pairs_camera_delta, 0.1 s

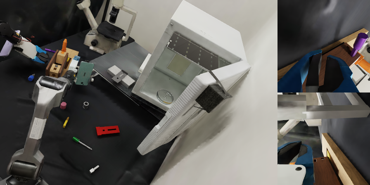R -381 -207 1158, -5 -50 86, -37 81 45, 0. L -551 -196 1122, 17 27 95, 20 -95 24, 6. Camera 867, 37 -66 -66

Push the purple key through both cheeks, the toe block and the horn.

L: position x=+2 y=+5 z=+3 rotation rx=+0.6 ry=+0.1 rz=-0.6 grip=-6
